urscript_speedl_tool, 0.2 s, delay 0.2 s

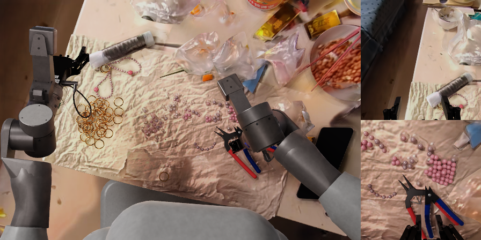R 155 1232 166, 0 100 0, 93 0 38, 24. L -252 1095 356, 7 61 79, 100 1 -10, 70. Camera 1277, 0 98 18, 100 0 0

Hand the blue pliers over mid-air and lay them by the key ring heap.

speedl(in_tool([-0.013, 0.004, 0.023, 0.01, 0.01, -0.03]), a=5) # right
rq_move(171) # right
speedl(in_tool([0.000, 0.000, 0.000, 0.00, 0.00, 0.00]), a=5) # left
rq_move(0) # left
